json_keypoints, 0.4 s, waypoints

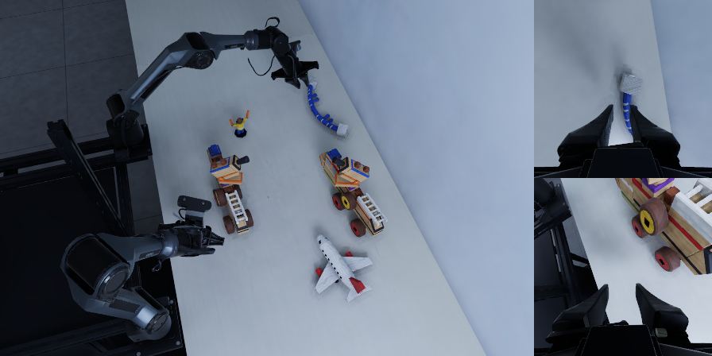R 131 -92 77, 2 54 -84, 90 -38 -22, 45. L 590 385 50, 44 -6 -90, 83 -36 43, 28. Camera 180 -662 1129, 15 54 -83, 97 -26 0
{"right": {"points": [128.4, -156.7, 178.4, 101.8, -79.8, 84.4, 160.0, -104.7, 70.0]}, "left": {"points": [537.1, 392.9, 157.4, 609.5, 376.6, 60.0, 569.9, 393.8, 39.5]}}

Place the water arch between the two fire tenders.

{"right": {"points": [128.3, -157.4, 177.8, 101.0, -80.2, 84.1, 159.9, -105.3, 69.3]}, "left": {"points": [541.1, 389.9, 157.8, 615.0, 373.3, 61.8, 576.5, 390.5, 40.8]}}
